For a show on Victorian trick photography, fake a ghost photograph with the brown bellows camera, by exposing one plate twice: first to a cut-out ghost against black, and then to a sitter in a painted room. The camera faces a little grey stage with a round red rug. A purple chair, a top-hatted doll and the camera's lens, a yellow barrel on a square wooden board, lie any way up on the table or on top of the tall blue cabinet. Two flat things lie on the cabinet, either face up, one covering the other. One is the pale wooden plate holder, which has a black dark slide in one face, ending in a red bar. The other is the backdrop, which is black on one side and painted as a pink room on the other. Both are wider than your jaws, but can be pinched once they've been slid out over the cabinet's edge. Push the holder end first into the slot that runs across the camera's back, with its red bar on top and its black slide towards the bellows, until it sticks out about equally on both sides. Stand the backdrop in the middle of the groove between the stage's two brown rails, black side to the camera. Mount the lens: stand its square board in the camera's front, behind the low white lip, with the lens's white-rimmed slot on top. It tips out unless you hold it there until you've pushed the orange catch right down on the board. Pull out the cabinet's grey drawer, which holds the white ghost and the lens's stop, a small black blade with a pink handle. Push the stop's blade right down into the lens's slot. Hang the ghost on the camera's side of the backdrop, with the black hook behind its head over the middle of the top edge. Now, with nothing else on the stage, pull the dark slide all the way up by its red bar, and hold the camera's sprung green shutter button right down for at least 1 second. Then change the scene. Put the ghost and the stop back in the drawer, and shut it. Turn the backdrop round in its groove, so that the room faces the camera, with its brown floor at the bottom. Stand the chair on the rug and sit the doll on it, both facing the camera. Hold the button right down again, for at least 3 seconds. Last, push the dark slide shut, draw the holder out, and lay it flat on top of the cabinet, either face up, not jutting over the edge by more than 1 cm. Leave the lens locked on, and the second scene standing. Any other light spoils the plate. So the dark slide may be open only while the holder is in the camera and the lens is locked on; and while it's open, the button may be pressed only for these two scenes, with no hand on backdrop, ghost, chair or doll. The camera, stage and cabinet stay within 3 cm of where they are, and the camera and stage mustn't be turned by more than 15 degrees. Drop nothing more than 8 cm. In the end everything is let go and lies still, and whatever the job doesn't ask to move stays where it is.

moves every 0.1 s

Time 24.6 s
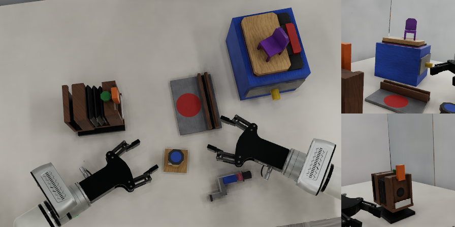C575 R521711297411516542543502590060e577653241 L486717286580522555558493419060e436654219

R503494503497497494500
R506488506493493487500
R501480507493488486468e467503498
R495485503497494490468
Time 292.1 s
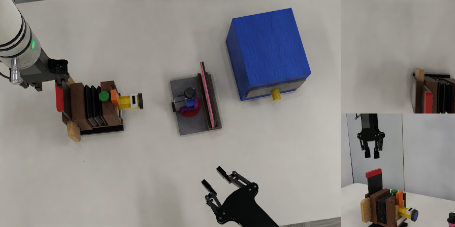C575 R516689272437523574576500565029e602637185 L447672309500600500599500512031e430602261

L503498501
L502499501
hold
hold
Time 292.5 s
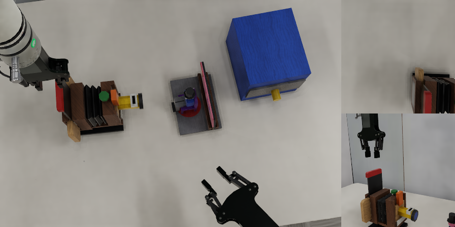C575 R516689272437523574576500565029e602637185 L448671310500600500599500512031e431602262

hold
L502515500
L502530500
L500528498
L500522499
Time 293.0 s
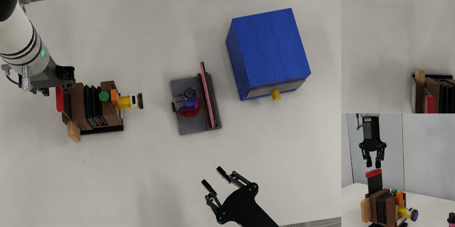C575 R516689272437523574576500565029e602637185 L448680310500600500599500512031e431606261

L500522500
L500519499
L500512499
L499505500500500500470
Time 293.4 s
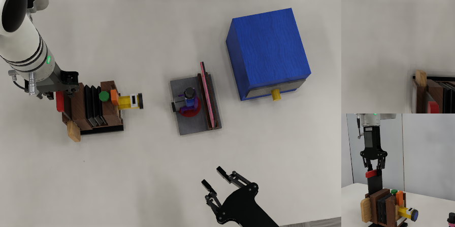C575 R516689272437523574576500565029e602637185 L448686310500600500599500512025e431609260

L499503500500500500470
L499501500500500500481
L499501500500500500492
L499501500500500500492
L499501500500500500492
L499508500
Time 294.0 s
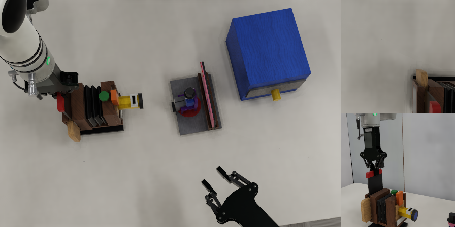C575 R516689272437523574576500565029e602637185 L448687310500600500599500511010e431610260

L500516500
L500520499
L500518499
L500513499
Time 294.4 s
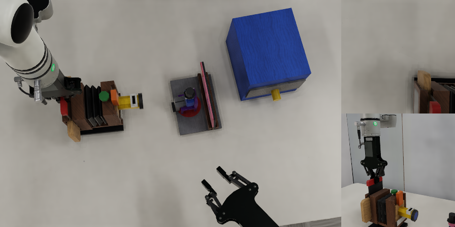C575 R516689272437523574576500565029e602637185 L448693310500600500599500512010e432613260

L500510499
L500509499
L500509499
L500508499
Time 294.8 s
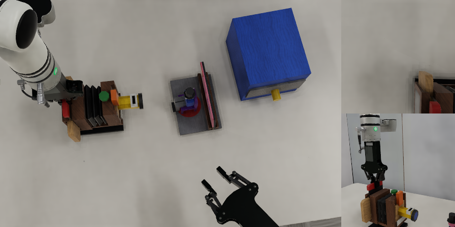C575 R516689272437523574576500565029e602637185 L448697310500600500599500512010e432614259

L500506499
L500506499
L500507499
L500506499
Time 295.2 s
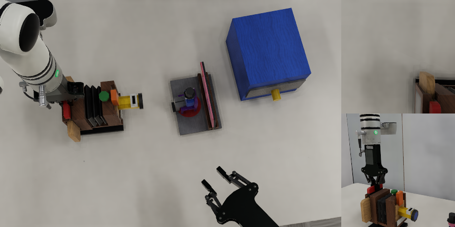C575 R516689272437523574576500565029e602637185 L448699310500600500599500511010e433615259

L500503499
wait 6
L500502499
hold
hold
hold
hold
hold
L500502499500500500514
L500502499500500500510
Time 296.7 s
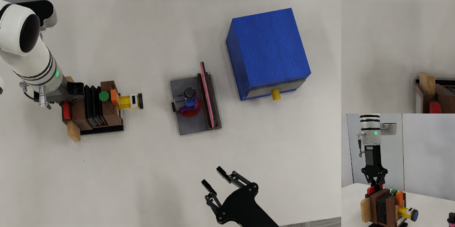C575 R516689272437523574576500565029e602637185 L448699309500600500599500511014e433615259

L500501499500500500507
hold
hold
hold
L500485500
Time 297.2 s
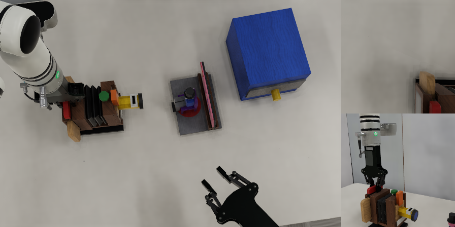C575 R516689272437523574576500565030e602637185 L448699309500600500599500511019e431616258

L500470500
L501474488506500500500
L502486475510500500500
L496498466509501500500
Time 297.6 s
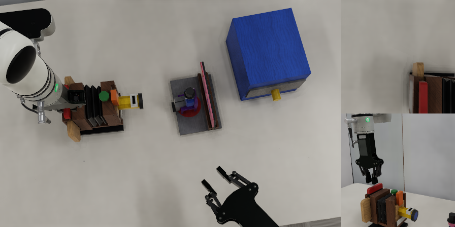C575 R516689272437523574576500565030e602637185 L451691303501600509599498511019e422618253

L494499479506500500500
L496506486505500501515
L499510490506500502515
L501512489505500501510
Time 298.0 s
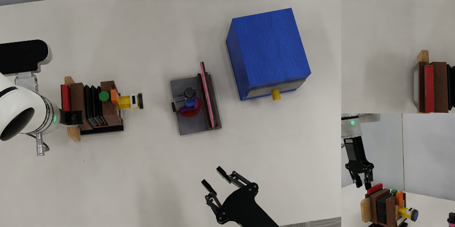C575 R516689272437523574576500565030e602637185 L450693297499598518599499511032e416623245

L502510491504500500500
L501508492503500500500
L501507494503500501500
L501506495e500510491
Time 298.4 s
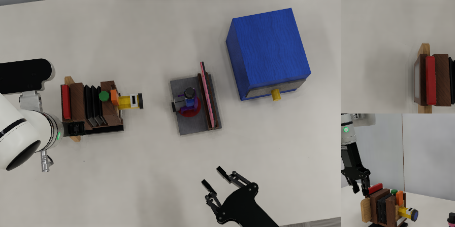C575 R516689272437523574576500565030e602637185 L450696294498597522599500511032e414627241

L501505495502500500500
L501504495503500500500
L501505495
L501504497
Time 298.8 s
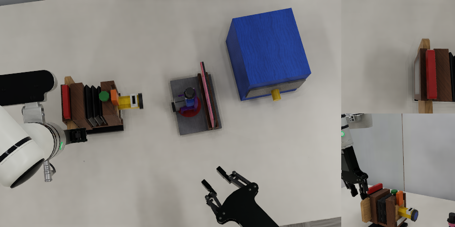C575 R516689272437523574576500565030e602637185 L450698293497597525599500511032e414630238

hold
hold
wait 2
L500514504501499500500
L499529508
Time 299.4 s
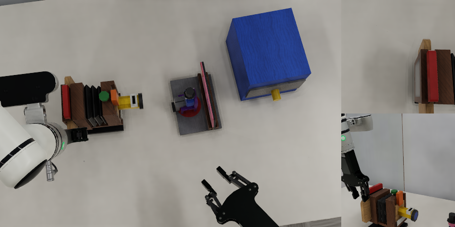C575 R516689272437523574576500565030e602637185 L450702294497597526599500511032e415631238

L499528505
L500524506
L500525507
L500520504
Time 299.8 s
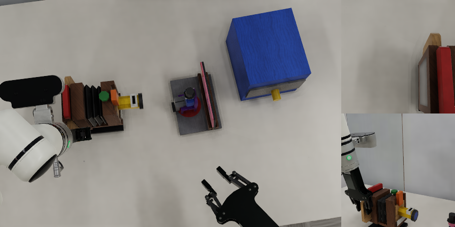C575 R516689272437523574576500565030e602637185 L449712296497597526599500512032e417635236

L501512503
L501505502500500500495
L500502500500500500495
L500500500500500500495
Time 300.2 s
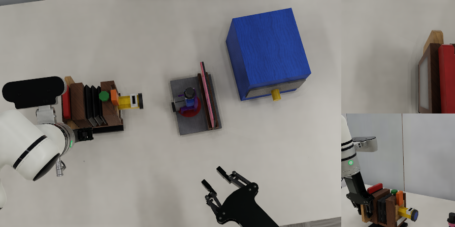C575 R516689272437523574576500565030e602637185 L450714297497597526599500512028e418636236

L500500500500500500495
L500500500500500500495
L500500500500500500495
L500500500500500500495
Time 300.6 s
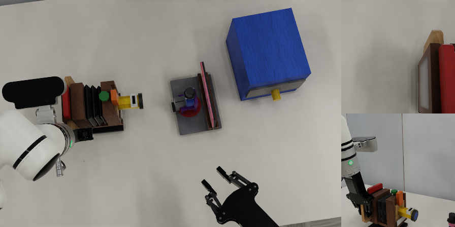C575 R516689272437523574576500565030e602637185 L450714297497597526599500512022e418636236

L500500500500500500495
L500500500500500500495
L500500500500500500495
L500500500500500500495
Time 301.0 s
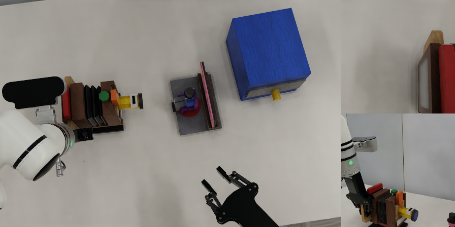C575 R516689272437523574576500565030e602637185 L450714297497597526599500512016e418636236

L500500500500500500495
L500500500500500500495
L500500500500500500495
L500500500500500500495
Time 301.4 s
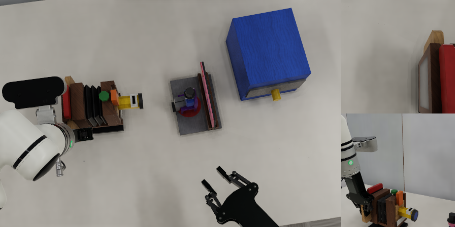C575 R516689272437523574576500565030e602637185 L450714297497597526599500512011e418636236

L500500500500500500495
L500500500500500500495
L501500490500500500508
L502499479
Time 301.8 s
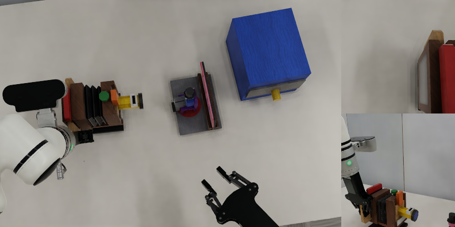C575 R516689272437523574576500565030e602637185 L450714294497596526599500512011e417636234

L502500473
L501500474
L501501475
L500501479
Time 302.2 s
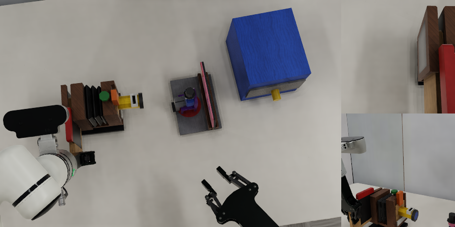C575 R516689272437523574576500565030e602637185 L452714284497597526599500511011e415639228

L500500483
L499500491
L499500493
L499500492
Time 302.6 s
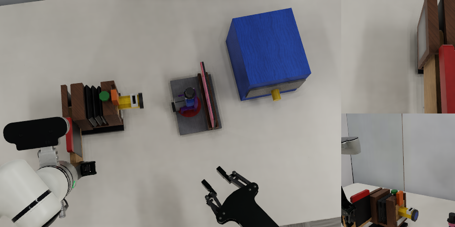C575 R516689272437523574576500565030e602637185 L452714280498597526599499511011e414640225

L499500492
L499500493
L499500494
L499500494
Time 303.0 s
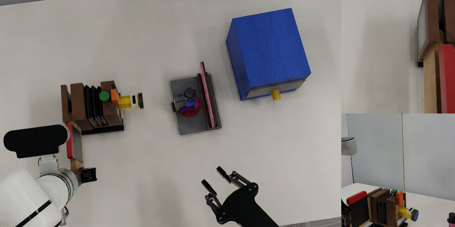C575 R516689272437523574576500565030e602637185 L452714277498597526599499511011e414640223

L499500493e501504492
L499500496e501504493
hold
hold
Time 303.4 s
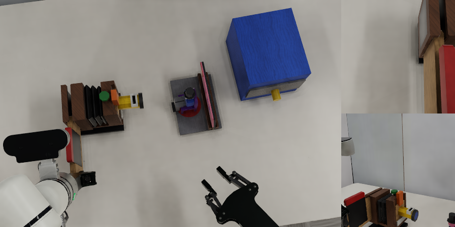C575 R516689272437523574576500565030e602637186 L452714276497597526599500511011e414641222

hold
hold
R500497503504494496500 L501500493500500500490
R500495506507488492500 L502500486
R501494508509485490500 L502500482
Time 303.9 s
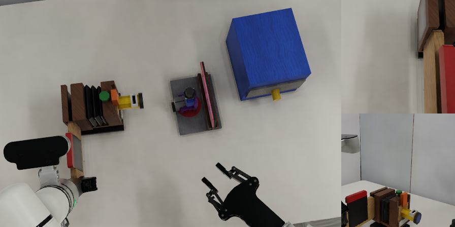C575 R516687274431523568568490573030e607636191 L453714272497597526599500511011e413642219

R500494507510485489500 L502500484
R500494507510485489500 L503500488505507499490
R500494507510485490500e525489542 L504500492510513498490
R501495508510485489500e524486545 L501500494511515499490
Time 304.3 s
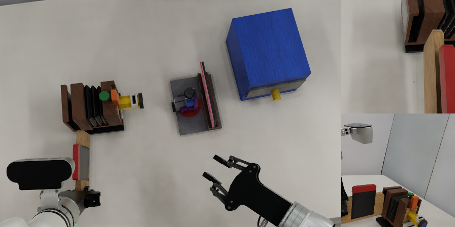C575 R516685277421525556549471582030e617633206 L455714268503594534600497498011e410641210

R501495508509485490500 L500499495511515500490
R501494507510485490500 L502497497511515500490
R501495507510485489500 L503497498510515500490
R500495507510485489500 L505496501510516500490
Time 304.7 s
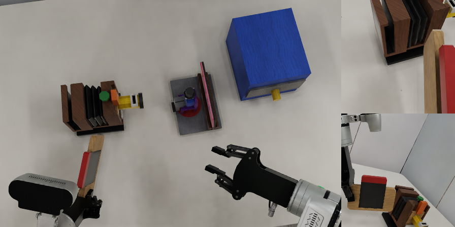C575 R516682280415530543527454585030e623625223 L458713267513587547597499475011e404635199

R500494507510485489500 L506495502511516500490
R501494507510485489500 L506495503511516501490
R501494508510486490500 L507496503511516501490
R501495508510486490500 L509494505511516501490
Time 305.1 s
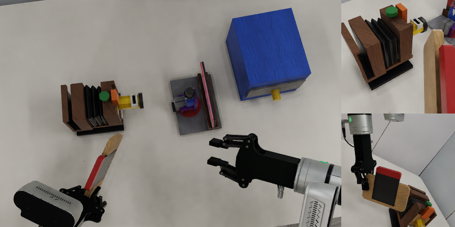C575 R516680282412537530502441581030e624616238 L462710269525579556588505454011e400630194

R501495508510485489500e495466541 L509494505510516502490
R501496506507491493500e495476527 L511493508510516502490
R501496506503497498500 L511493509511516502490
L513492511511517502490
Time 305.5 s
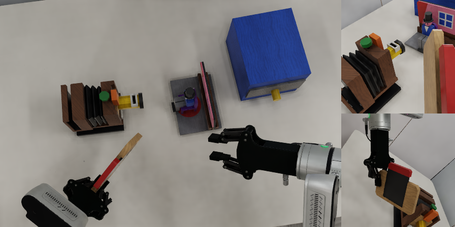C575 R516679284412542523489435576030e623608247 L466708273536571560575516436011e398627194

L514493510511517502490
L515491513511517502490
L515491513511516502490
L515491515511516502490
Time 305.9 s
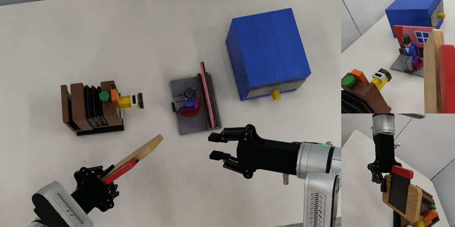C575 R516679284412542523489435576030e623608247 L472705278548563561558529424011e397626198

L516491515511516502490
L518490517512517502490
L519490517512517501490
L519490518512516501490
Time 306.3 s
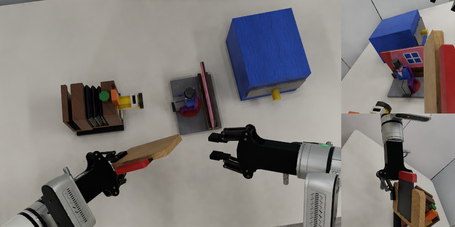C575 R516679284412542523489436576030e623608247 L478702284560555558539543418011e398627204

L520490517512516501490
L520491516511515501490
L517493514509512501490
L514494512508510501490
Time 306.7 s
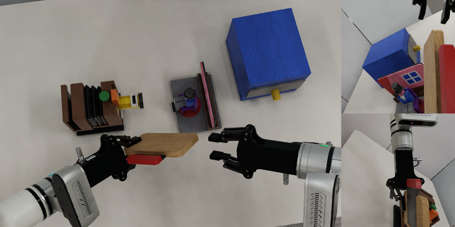C575 R516679284412542523489436576030e623608247 L484699290569549553522555420011e400629211

L509496507504506500490
L507497505503504500490
L507497506504505500490
L507497506504505500490
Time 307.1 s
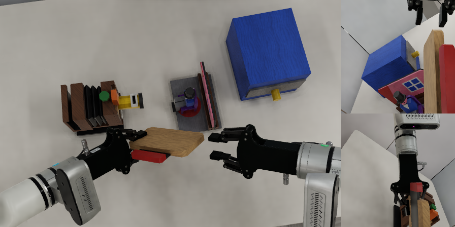C575 R516679284412542523489436576030e623608247 L487698293573546551516560422011e401631214

L507497505503504500490
L507497504503504500490
L506497505504504500490
L506497505504504500490
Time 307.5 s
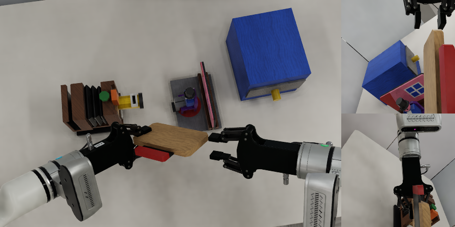C575 R516679284412542523489436576030e623608247 L489698295575544549512564424011e403632217

L505498504502503500490
L503498502
L501498500
L501499500
